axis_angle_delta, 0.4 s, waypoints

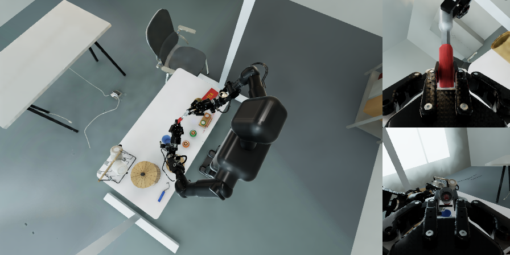R 379 -85 315, 56 83 -1, 81 -55 -23, 27. L 423 -2 254, 44 -88 15, -48 -38 -79, 26. Camera 147 261 1297, 16 -25 -95, -85 -53 0

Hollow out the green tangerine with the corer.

right position: -0.1 0.0 0.1; rotation: 0.73 0.67 0.15 0.1; gripper: 5.0
left position: 0.1 -0.1 0.0; rotation: 0.59 -0.53 0.61 0.3; gripper: 0.6
